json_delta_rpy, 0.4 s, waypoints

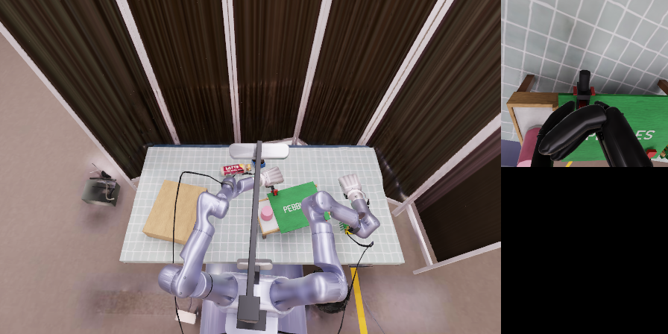R 438 -406 230, -3 17 -98, 98 20 0, 0, tips -23 96 97, -46 101 126, -43 80 79, -55 82 65, -70 76 55. L 510 -83 142, -18 -15 -97, 39 -92 7, 24, tips 24 93 110, 50 110 136, 44 69 83, 55 73 67, 70 70 57. Camera -106 -2 1348, 51 3 -86, 4 -100 -1

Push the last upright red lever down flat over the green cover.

{"right": {"thumb": {"thumb_x": -0.4, "thumb_y": 0.0, "thumb_z": 0.8}, "index": {"index_x": 0.2, "index_y": -0.7, "index_z": -0.4}, "little": {"little_x": 0.1, "little_y": 0.0, "little_z": -0.1}}, "left": {"position": {"x": -1.5, "y": -5.5, "z": -2.8}, "rotation": {"roll": 4.5, "pitch": -1.7, "yaw": -4.6}, "grip": 0.10, "thumb": {"thumb_x": -0.9, "thumb_y": 0.7, "thumb_z": -1.8}, "index": {"index_x": -0.7, "index_y": -5.2, "index_z": -2.0}}}
